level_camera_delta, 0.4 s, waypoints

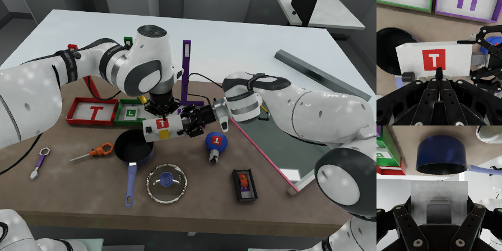R -11 676 467, -91 37 -19, 20 0 -98, 73. L -60 601 453, 3 100 1, 99 -4 16, 0. Camera 851, 4 82 57, 100 -5 0

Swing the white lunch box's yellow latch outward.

R500500500500500500460 L504524481499496504499
